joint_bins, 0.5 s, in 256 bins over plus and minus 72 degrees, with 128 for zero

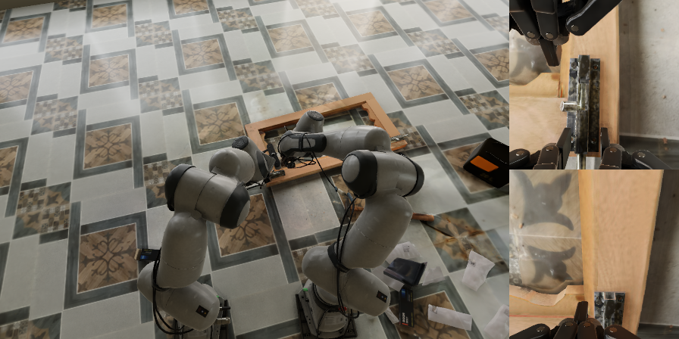R joints -36 35 39 -119 -6 144 81, 576 -152 64, -4 30 -95, -98 -20 -2, 0. L joints -33 30 3 -121 -46 158 88, 528 -79 47, 8 -33 -94, -97 -22 0, 32. Camera -108 11 1244, 49 -2 -87, -8 -100 -2

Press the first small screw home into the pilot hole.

124 126 130 132 129 122 125 1 127 119 131 124 134 124 123 90
